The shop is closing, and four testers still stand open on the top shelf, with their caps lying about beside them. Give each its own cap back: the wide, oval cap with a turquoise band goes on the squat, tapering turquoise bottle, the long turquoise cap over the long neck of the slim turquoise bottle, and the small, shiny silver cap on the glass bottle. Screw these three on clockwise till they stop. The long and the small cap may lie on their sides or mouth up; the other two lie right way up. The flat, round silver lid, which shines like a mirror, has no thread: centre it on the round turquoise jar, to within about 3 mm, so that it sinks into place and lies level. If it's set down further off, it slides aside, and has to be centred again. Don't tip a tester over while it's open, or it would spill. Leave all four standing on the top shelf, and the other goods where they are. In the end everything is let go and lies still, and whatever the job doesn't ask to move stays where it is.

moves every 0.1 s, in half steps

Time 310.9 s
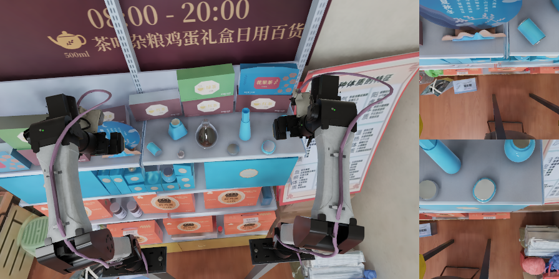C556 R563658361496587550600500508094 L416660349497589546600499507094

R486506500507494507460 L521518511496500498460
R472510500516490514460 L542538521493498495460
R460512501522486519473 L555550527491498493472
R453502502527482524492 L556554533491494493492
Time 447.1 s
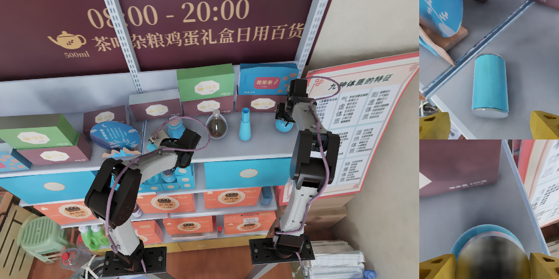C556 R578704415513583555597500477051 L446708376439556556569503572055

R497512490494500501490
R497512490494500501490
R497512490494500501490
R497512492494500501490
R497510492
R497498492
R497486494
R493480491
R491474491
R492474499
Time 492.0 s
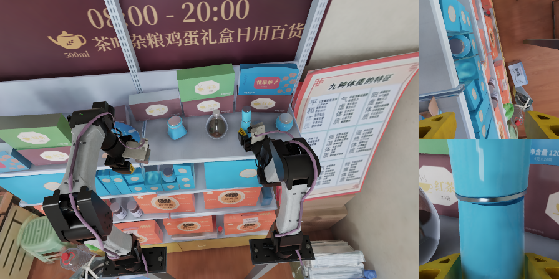C556 R533704401464502593593495536041 L433685349524597506488509401047

R496504499504496499490
R496504499
R496504499
R496504499
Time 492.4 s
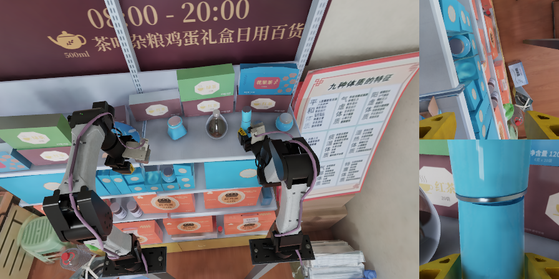C556 R533704401464501593593495536041 L433685349524597506488509401047

R498504500
hold
hold
hold
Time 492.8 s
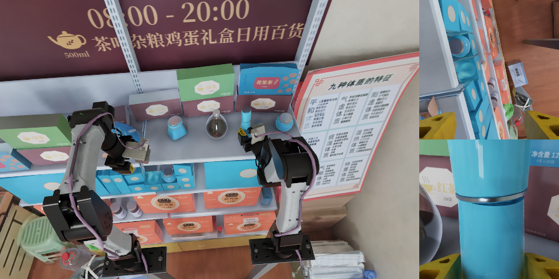C556 R533704401462500593592495538041 L433685349524597506488509401047

hold
hold
hold
hold
R500502500500500500528
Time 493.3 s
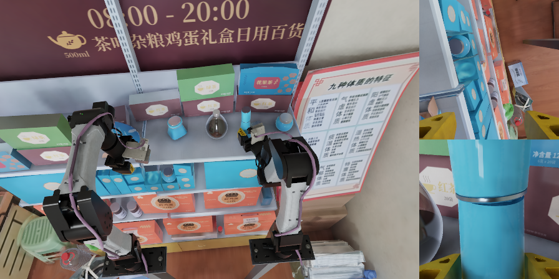C556 R533704401462500592592494538042 L433685349524597506488509401047

R500500500500500500528
R511490473498500500525
R521494448494500501500
R527492431492500501500
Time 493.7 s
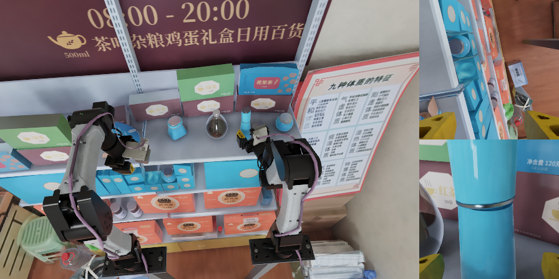C556 R535702398463498593593493537068 L433685349524597506488509401047

R517488446
R512490453
R510498457492498501500
R512504455490498501500
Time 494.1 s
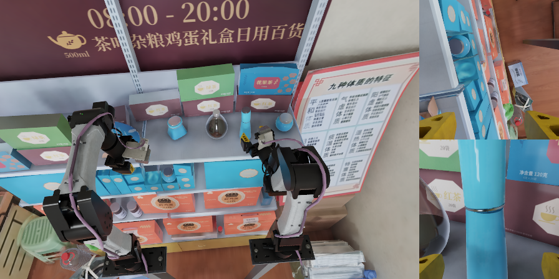C556 R538697391463496593593492537068 L433685349524597506488509401047

R509506461490498501500
R506514467488498500500
R504522470486498500500
R504522472486498500500
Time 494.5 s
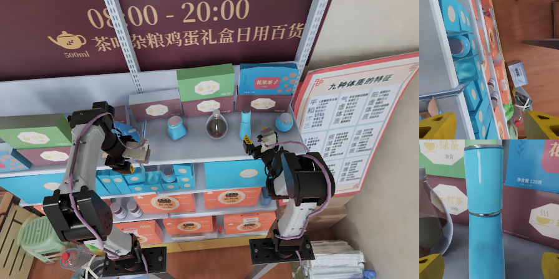C556 R539695387462495593592492537068 L433685349524597506488509401047

R504522472486500500500
R506520472486500500500
R503522476486500500500
R502524482486500500500
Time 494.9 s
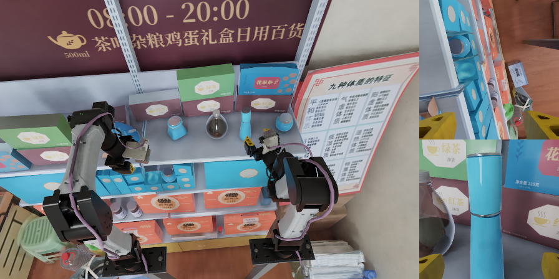C556 R540693385463494593593492537068 L433685349524597506488509401047

R500530486486498500500
R500532488486498500500
R500530488486500500500
R500530488486500500500
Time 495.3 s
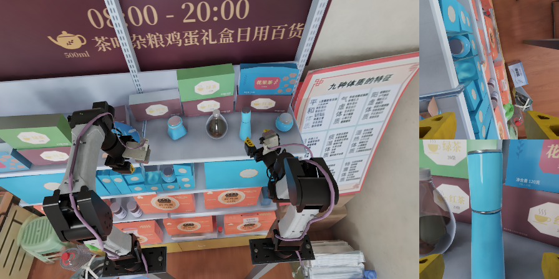C556 R540695384462496593592492537068 L433685349524597506488509401047

R499526490488500500500
R499514496492500501500
R498506498
hold
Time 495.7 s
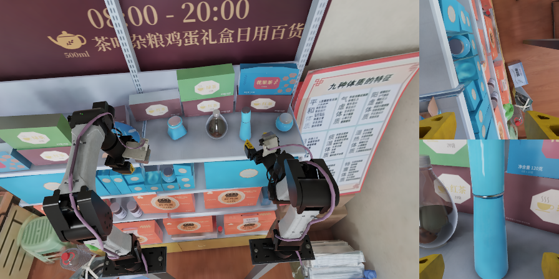C556 R540697383462500593592494538068 L433685349524597506488509401047

hold
hold
hold
hold
